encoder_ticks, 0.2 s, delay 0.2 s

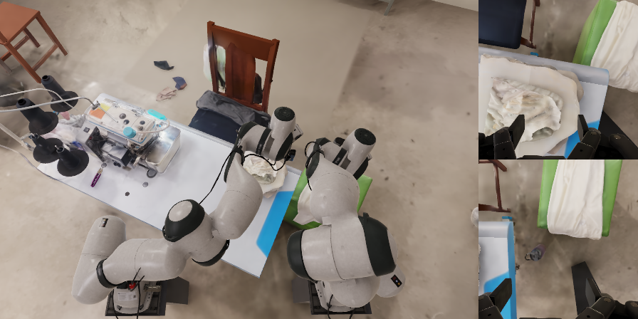R joints -53 -36 57 -163 46 133 -11, 344 -409 157, 3 3 -100, -42 -91 -4, 89. L joints 84 -66 -111 -78 -62 105 -11, 442 -187 147, 3 -3 -100, -27 -96 2, 69. Camera -145 -40 1288, 46 1 -89, -1 -100 -2
1445,1640,2701,192,2571,3564,1919,89,3003,1300,787,1164,1345,3247,1920,69

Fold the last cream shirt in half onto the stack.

1444,1640,2702,195,2570,3566,1921,89,2964,1347,818,1086,1376,3217,1968,89
